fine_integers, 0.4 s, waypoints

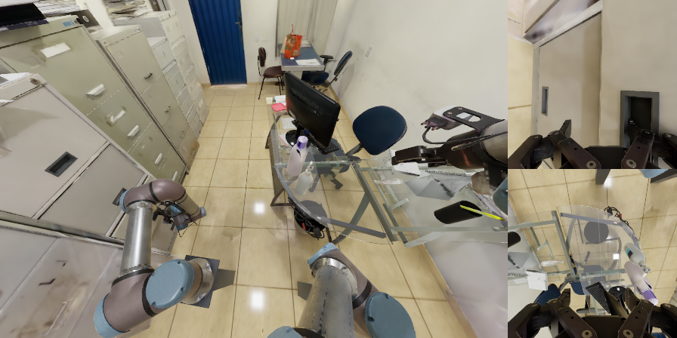R 370 -369 433, 48 -2 -88, 3 100 -1, 87. L 331 891 -367, -7 77 -63, -6 63 77, 88. Camera 57 26 771, 58 12 -80, 13 -99 -5
37012,-36895,43289,323,26426,-235,8690,33139,89064,-36663,1344,-28021,-13308,8760

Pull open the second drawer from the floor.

37012,-36895,43291,322,26426,-236,8693,33447,85398,-36921,1192,-28023,-13190,8751
